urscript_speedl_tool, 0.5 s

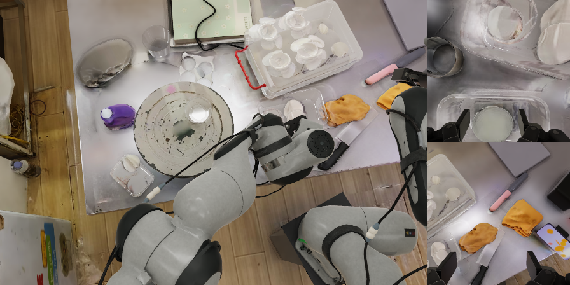R 503 951 374, 10 94 32, 96 0 -29, 89. L 232 1271 253, -5 99 12, 90 0 43, 67. Camera 1302, 0 97 23, 100 0 0

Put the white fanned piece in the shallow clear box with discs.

speedl(in_tool([0.000, 0.000, 0.000, 0.00, 0.00, 0.00]), a=5) # right
rq_move(0) # right
speedl(in_tool([0.007, 0.000, -0.047, 0.00, 0.00, 0.01]), a=5) # left
rq_move(63) # left
